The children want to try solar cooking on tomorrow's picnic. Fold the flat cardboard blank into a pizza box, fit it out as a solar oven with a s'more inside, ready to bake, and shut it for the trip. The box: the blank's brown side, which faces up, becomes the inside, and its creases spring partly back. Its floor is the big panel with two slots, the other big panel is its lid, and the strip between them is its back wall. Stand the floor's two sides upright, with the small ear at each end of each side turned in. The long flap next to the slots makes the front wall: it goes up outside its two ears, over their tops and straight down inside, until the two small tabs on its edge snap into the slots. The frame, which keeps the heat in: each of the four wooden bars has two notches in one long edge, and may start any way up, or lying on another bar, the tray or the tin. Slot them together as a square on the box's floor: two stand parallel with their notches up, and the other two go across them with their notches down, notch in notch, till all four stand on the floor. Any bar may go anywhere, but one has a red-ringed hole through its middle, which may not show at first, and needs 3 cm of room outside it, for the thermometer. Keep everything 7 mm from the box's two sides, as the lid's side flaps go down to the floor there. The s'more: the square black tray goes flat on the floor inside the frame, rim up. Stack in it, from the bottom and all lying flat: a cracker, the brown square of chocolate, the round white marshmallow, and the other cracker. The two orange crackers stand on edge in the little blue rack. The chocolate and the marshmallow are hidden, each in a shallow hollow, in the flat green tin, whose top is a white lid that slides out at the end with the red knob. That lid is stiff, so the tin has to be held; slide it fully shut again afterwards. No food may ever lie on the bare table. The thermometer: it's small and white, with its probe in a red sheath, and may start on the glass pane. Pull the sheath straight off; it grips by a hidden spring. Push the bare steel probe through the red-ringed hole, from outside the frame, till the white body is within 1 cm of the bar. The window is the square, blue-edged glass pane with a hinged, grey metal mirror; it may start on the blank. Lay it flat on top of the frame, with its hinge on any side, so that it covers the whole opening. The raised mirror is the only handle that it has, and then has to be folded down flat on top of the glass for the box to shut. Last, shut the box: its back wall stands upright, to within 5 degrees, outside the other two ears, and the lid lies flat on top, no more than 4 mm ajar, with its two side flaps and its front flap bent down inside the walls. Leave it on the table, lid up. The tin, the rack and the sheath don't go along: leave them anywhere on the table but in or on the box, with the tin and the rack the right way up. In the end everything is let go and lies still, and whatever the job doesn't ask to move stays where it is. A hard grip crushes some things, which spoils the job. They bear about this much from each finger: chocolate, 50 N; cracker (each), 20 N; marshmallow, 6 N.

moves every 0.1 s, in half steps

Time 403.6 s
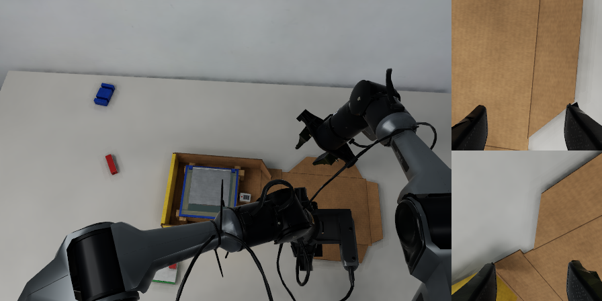C563 R543687345471595506568526432044 L543685299537592514499515401050

R528490500494522498500 L545516455506522500500
R534490500492526499500 L524508474502512500500
R542490501490534501500 L512502493
R552492501488544501500 L508498499
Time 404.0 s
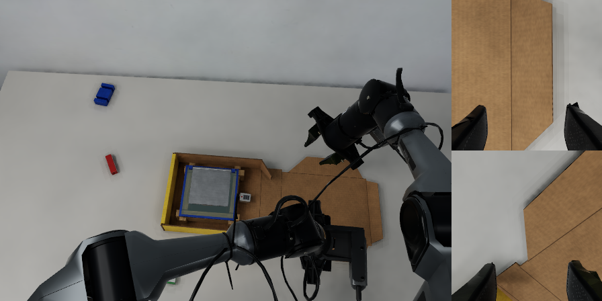C563 R547688345471596507559523422044 L546686294538592512492517402050

R556492498486548501500 L506500500
R556492498486548501500 L506502498
R554492496486548501500 L504502498
R554492496486548501505
